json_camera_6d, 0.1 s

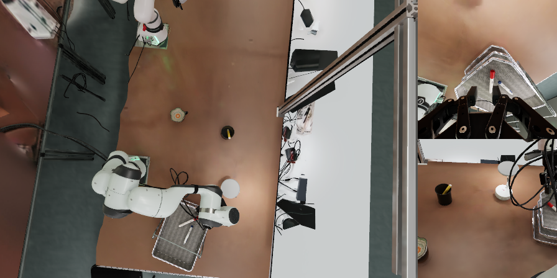R -57 455 1254, -42 30 86, 46 88 -8, 31. Camera 1531, 0 -10 -100
{"arm": {"position": [-0.057, 0.455, 1.254], "rotation": [0.781, -0.365, 0.506, 0.465, 0.882, -0.082], "gripper": 0.031}}

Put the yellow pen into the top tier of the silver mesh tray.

{"arm": {"position": [-0.045, 0.424, 1.254], "rotation": [0.757, -0.432, 0.490, 0.526, 0.848, -0.064], "gripper": 0.031}}
